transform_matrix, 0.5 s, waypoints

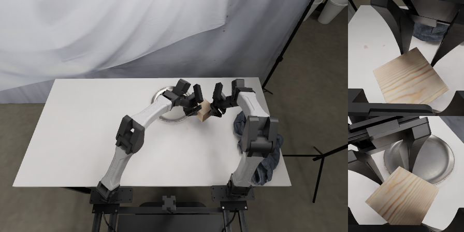R 408 -224 113, 22 73 -65, 95 -31 -2, 48. L 419 -135 101, 10 -76 -64, -99 -10 -4, 48. Camera -94 -19 975, 48 0 -88, -2 -100 -1
right matrix: 0.218 0.950 0.224 0.408 0.608 -0.312 0.730 -0.224 0.763 -0.023 -0.646 0.113; gripper: 0.048
left matrix: 0.030 -0.994 0.101 0.419 -0.643 -0.096 -0.760 -0.135 0.765 -0.042 -0.642 0.101; gripper: 0.048

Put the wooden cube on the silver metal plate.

right matrix: 0.138 0.974 0.177 0.456 0.544 -0.224 0.809 -0.128 0.828 -0.016 -0.561 0.136; gripper: 0.046
left matrix: -0.035 -0.994 0.102 0.456 -0.568 -0.064 -0.821 -0.085 0.822 -0.086 -0.562 0.135; gripper: 0.046
